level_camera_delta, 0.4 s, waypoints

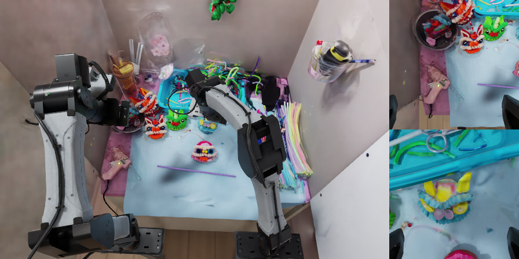R 51 751 538, 13 94 31, 95 -3 -32, 97. L -244 540 394, 2 87 49, 100 1 -5, 98. Camera 860, -1 84 54, 100 1 0

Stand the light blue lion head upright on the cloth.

R492522521501485502501 L500500500
